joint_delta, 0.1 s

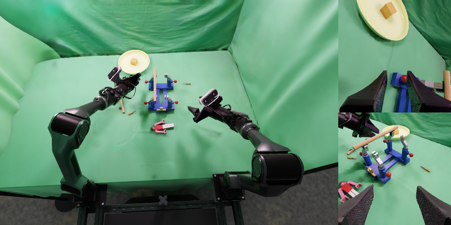R joints -3 79 -30 -80 -37 53, 325 -180 151, 65 57 -51, 66 -75 0, 69. L joints -19 116 -70 28 -8 -84, 506 108 87, 72 -37 -59, 19 -70 68, 32. Camera -89 -36 883, 45 -2 -89, -3 -100 1

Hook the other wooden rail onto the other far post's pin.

R500500500500500500501 L502478456404718672501
